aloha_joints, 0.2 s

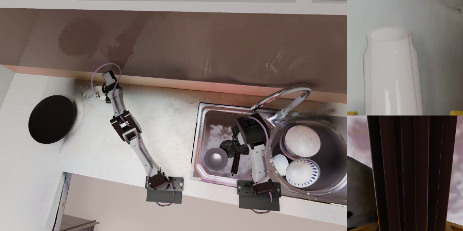R joints 16 136 36 9 0 28, 217 -168 18, -1 0 -100, -21 -98 1, 32. L joints 30 151 131 -43 -29 -60, 485 599 234, 12 62 -78, 98 6 19, 53. Camera 2 -2 1373, 30 17 -94, 6 -99 -16
[0.521, 2.629, 2.292, -0.746, -0.503, -1.047, 0.56, 0.284, 2.365, 0.636, 0.150, 0.001, 0.491, 0.34]

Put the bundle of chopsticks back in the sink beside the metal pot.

[0.526, 2.654, 2.310, -0.762, -0.516, -1.044, 0.48, 0.288, 2.365, 0.637, 0.156, 0.003, 0.495, 0.60]
